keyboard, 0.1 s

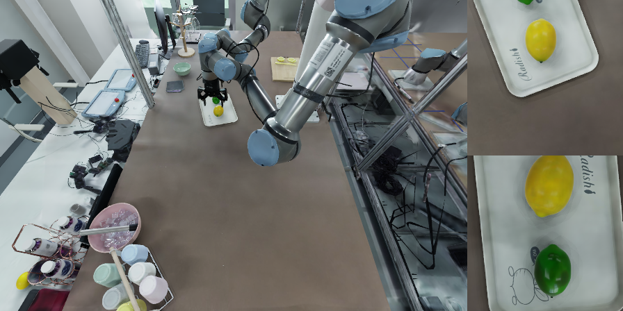R -128 812 1139, 0 100 0, -99 1 -14, 88. L -109 702 826, 0 100 0, 99 0 -11, 88. Camera 922, 0 81 58, 100 1 0

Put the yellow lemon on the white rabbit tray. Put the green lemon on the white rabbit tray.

-
